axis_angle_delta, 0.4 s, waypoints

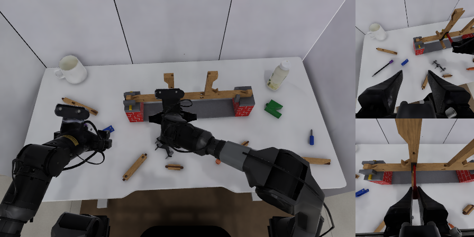R 348 55 164, 64 4 -77, 6 -100 0, 10. L 239 267 247, 60 -10 -80, -16 -99 0, 59. Camera -5 23 834, 44 2 -90, 1 -100 -2

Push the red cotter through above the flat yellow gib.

right position: 0.9 0.0 0.0; rotation: 0.75 -0.37 0.56 0.5; gripper: 0.0
left position: 0.0 0.0 0.0; gripper: 6.0
